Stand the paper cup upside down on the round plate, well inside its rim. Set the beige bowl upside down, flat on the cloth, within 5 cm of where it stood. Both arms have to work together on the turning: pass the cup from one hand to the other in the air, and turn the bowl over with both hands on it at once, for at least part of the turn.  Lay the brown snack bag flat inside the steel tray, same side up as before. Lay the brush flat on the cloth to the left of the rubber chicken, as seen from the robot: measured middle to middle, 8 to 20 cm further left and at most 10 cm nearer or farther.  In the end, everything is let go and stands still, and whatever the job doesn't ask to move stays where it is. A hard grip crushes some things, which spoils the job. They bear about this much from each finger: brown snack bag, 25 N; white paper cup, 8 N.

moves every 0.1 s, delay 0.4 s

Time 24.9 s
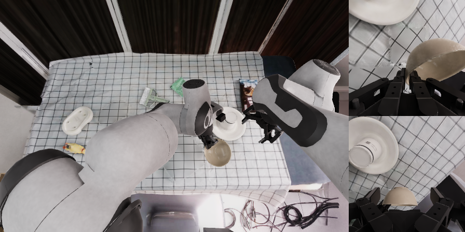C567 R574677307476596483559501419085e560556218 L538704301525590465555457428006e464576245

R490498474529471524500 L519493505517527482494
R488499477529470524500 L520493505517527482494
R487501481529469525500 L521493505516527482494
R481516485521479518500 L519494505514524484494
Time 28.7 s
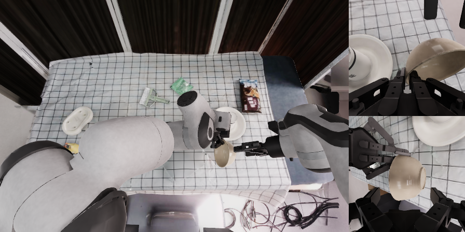C567 R563688292431573503573569497085e564556218 L552702305549585483477494403006e459577249

hold
hold
hold
hold
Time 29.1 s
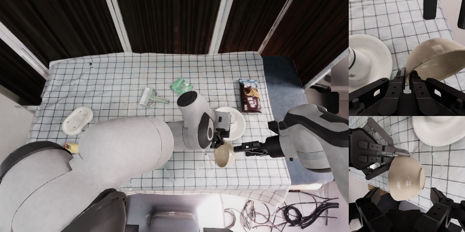C567 R563688292431573503573569497085e564556218 L552702305549586483477494403006e459577249

R497503503501497500500
R494506507502495501500
R488513508502494501500
R484520509502495500500
R484524508501497500500
R486527507
R493525505
R498521505
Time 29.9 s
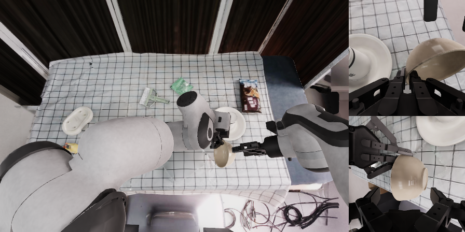C567 R561687292430572502572570500085e563556218 L552702305548586483477494403006e459576249

R501517505
R502514506
R502512506501499498481
R502512506501499498481
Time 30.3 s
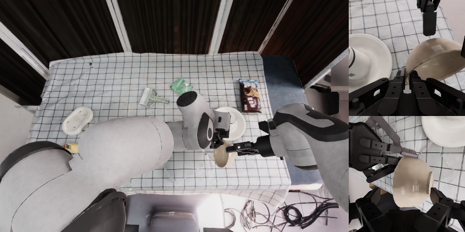C567 R556691292430571501571570501085e562557221 L552702305548586483477494403006e459576249

R502512505500499499483
R500508504 L502499500
R500505504 L503499499
R501501504 L502499500
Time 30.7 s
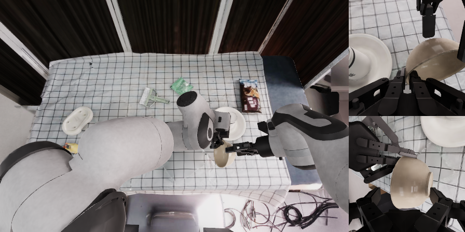C567 R556692292430572502572570502076e561558222 L552702305548586483477494403006e459576249

R502498503 L502499500
R503498502 L503498499
R503498501 L503498499
R502498501 L503498499
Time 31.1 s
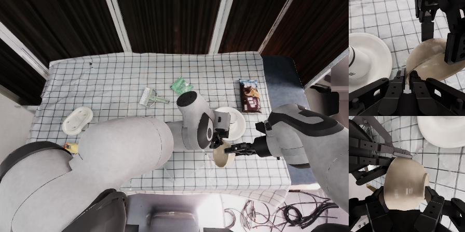C567 R556695293431572501572569502067e561559225 L551702305548586483477494403006e459576249

R501499501 L502499499
R498499501500501495500 L500500499499500495494
R495500502500501491500 L499502499499501490494
R491500503500502483500 L497504500499501483494
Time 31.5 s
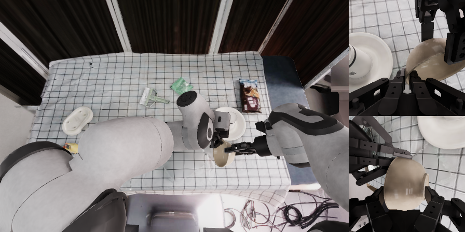C567 R556695293431572501572569502067e561559226 L551702305548586483477494403006e459576249

R486500502499502476500 L495506500499503476494
R483500499499502471500 L493507498499504473494
R479497494500502470500 L490509503500503472494
R479496490501502472500 L488512507500502472494
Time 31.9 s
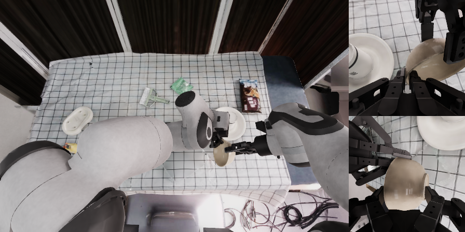C567 R556695294432573501573568502067e560559225 L551702306551584484478495403006e457577250

R479495488501501473500 L489514508500502471494
R480496487501501474500 L491516508499502470494
R480497489501501474500 L492516509499501469494
R480499490501501474500 L494516510499500469494
